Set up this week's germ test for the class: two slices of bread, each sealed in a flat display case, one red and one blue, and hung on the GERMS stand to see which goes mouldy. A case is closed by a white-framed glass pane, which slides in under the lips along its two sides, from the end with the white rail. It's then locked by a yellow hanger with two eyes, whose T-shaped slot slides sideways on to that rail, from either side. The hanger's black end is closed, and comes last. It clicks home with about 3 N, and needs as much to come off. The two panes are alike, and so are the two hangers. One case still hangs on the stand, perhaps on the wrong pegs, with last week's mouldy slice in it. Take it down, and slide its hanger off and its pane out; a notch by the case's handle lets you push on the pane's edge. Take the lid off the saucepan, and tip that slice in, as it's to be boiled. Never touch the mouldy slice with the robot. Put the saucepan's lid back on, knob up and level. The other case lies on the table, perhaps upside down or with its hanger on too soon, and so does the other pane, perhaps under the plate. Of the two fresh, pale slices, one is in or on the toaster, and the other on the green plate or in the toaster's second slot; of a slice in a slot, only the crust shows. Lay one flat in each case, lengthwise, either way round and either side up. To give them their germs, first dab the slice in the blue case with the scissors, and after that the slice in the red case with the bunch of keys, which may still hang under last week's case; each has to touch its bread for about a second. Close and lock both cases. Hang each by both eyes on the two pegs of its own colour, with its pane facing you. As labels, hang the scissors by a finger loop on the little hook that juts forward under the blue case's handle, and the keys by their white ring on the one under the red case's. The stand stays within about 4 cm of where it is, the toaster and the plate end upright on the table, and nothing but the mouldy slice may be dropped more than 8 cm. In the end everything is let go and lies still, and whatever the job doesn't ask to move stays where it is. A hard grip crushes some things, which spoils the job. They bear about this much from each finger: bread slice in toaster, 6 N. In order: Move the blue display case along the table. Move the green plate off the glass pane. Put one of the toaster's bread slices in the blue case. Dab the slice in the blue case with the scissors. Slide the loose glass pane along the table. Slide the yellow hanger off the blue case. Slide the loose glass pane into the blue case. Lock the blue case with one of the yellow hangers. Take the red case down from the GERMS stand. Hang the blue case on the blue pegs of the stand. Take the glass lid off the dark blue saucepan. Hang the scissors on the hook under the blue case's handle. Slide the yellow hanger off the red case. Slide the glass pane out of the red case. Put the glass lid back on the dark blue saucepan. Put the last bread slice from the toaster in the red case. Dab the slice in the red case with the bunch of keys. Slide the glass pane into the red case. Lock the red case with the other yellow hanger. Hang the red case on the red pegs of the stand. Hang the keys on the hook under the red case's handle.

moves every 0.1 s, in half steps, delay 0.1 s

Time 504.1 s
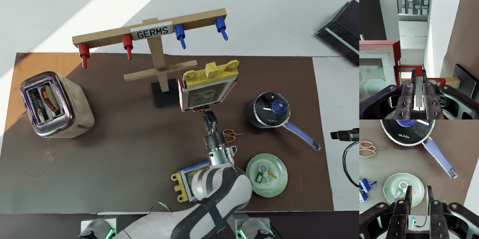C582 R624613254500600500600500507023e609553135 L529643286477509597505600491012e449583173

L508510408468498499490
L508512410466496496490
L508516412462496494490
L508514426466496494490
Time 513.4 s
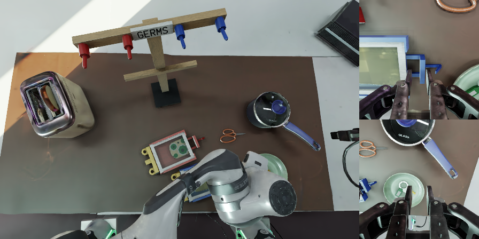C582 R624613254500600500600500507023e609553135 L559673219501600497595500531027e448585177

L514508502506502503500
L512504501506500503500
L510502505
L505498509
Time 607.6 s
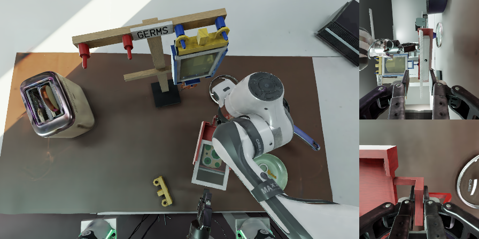C582 R548661275499600496524504597013e590563169 L533656204523499597497600502036e440564141

L513504530
L513506528
L512508521
L510508521
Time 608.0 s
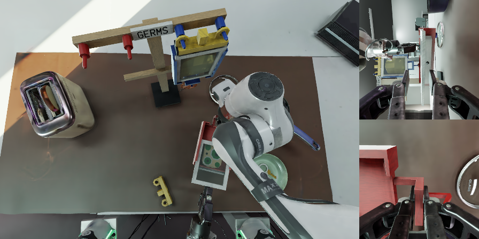C582 R548661275499600496524504597013e590563169 L533656208523499597497600502036e440564142

L512508521
L512508523
L513508528
L512510521
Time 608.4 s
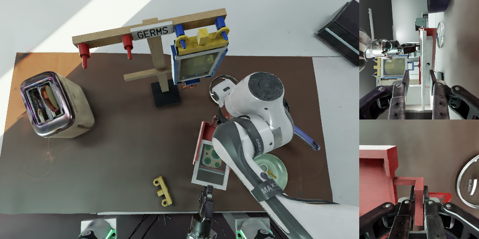C582 R548661275499600496524504597013e590563169 L534656210523499597497600502036e440564143

L510510517
L509510511
L509510509
L507508507
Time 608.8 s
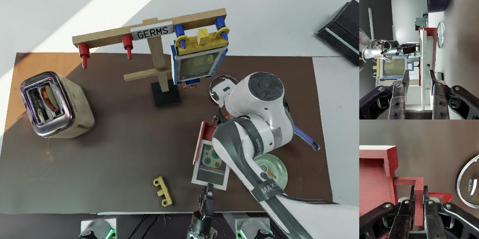C582 R548661275499600496524504597013e590563169 L534656211523499597497600502036e441565143

L507508507
L507508507
L506506505
L504504502
hold
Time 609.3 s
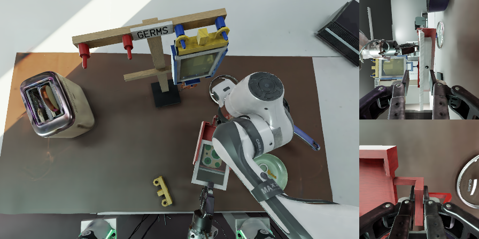C582 R548661275499600496524504597013e590563169 L535657213522500597497600501036e442565144

L500498496
L498498496
L498496498
L496496500
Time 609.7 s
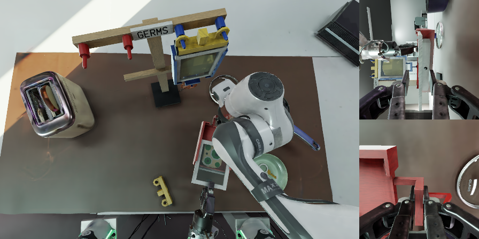C582 R548661275499600496524504597013e590563169 L536657212523500597497600501036e442566145

L496496500
L496496500
L496496500
L496496500
L496496500502500500464
L496496500502500500464
L496496500502500498465
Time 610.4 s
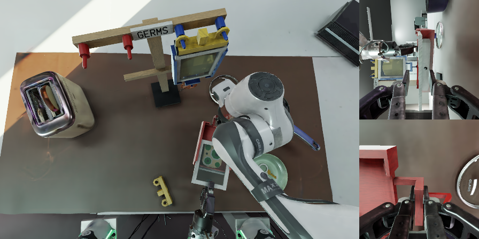C582 R548661275499600496524504597013e590563169 L536657212523500597497600501026e442566145

L496496500500500498483
L496498498500500498494
L496498498500500498494
L496498498500500498494
L496498498
L496498498
L496498498
hold
L492498479
L488498460
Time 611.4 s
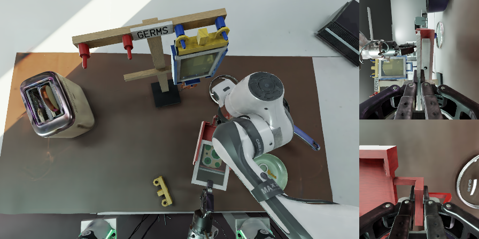C582 R548661275499600496524504597013e590563169 L535657212523500597497600501006e442566144

L484498444
L481496434
L480494427
L480494427
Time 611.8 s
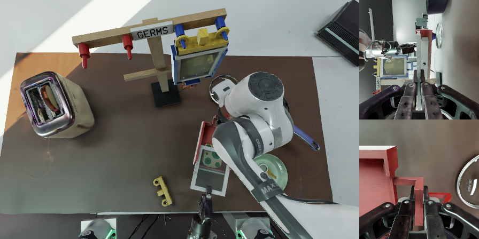C582 R548661275499600496524504597013e590563169 L534658205524499597497600502006e442565143

L480494429
L477494431
L477494433
L477494435
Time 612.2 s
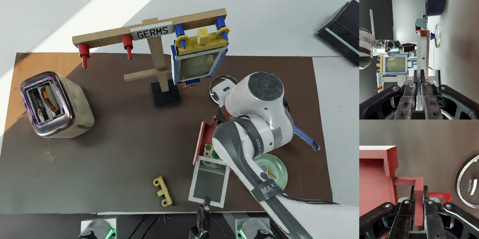C582 R548661275499600496524504597013e590563169 L532658195524499597497600502006e441565139

L477494433
L475494431
L478504421
L483514414
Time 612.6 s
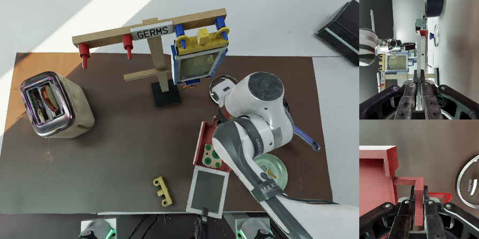C582 R548661275499600496524504597013e590563169 L529658185524499597497600502006e441564136

L489520418498498500494
L504542430498500500494
L516566441
L524584450498498498494
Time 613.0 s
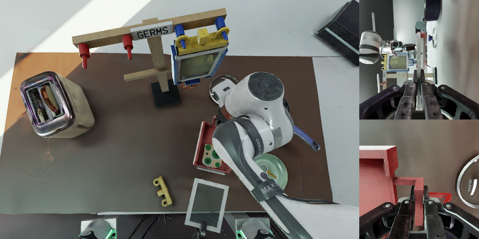C582 R548661275499600496524504597013e590563169 L529660172528499596498600502006e444566132

L526578463498494498494
L532584463498494498494
L538584462498494500494
L538582462498496498494
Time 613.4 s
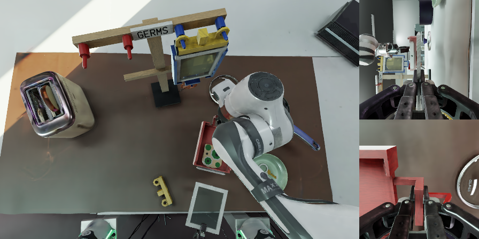C582 R548661275499600496524504597013e590563169 L530670167529500596499600501006e451571132

L534564469
L526560481
L521552490
L519548496
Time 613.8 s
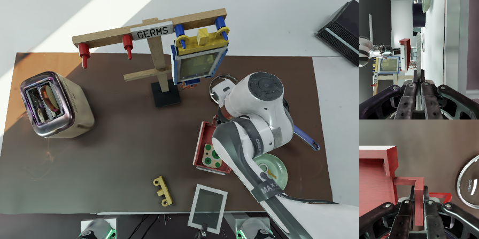C582 R548661275499600496524504597013e590563169 L533679162529501596500600499006e458578131

L518538500
L518534500
L518532500
L518530498
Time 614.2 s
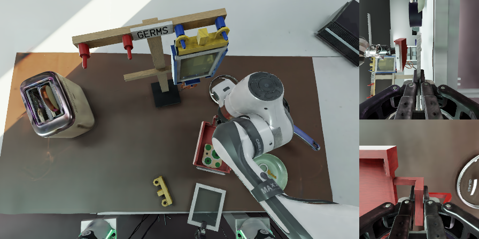C582 R548661275499600496524504597013e590563169 L533684162528501596500600499006e462581131

L516526498
L516526498
L516528498
L516526500
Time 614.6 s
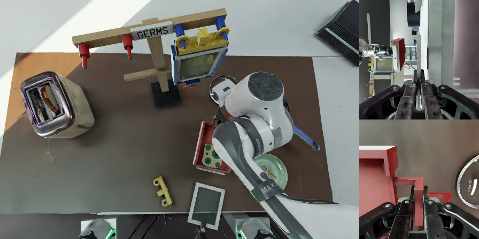C582 R548661275499600496524504597012e590563169 L533687162528502596500600499006e463583131

L516522500
L516518500
L516512500
L516510498
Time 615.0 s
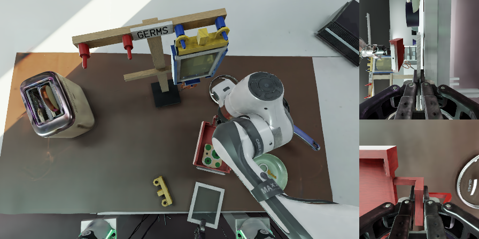C582 R548661275499600496524504597012e590563169 L533689162528502596500600499006e465584130

L514510498
L514510500
L512510499
L508508499
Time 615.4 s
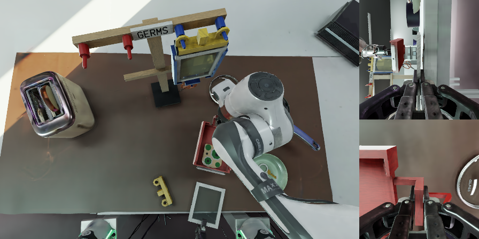C582 R548661275499600496524504597012e590563169 L534689162527500596500600499006e465585130

L504506500
hold
hold
L500496500
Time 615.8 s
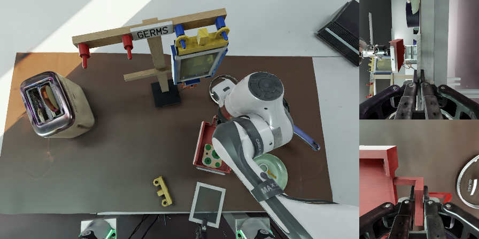C582 R548661275499600496524504597012e590563169 L535690162527499596500600501006e467587129

L500496500
L500496500
L498496500
L498496500
L498496500
L498496500
L498496500
L498496500498502502540
L498496500498502502540
L498496500498502502540
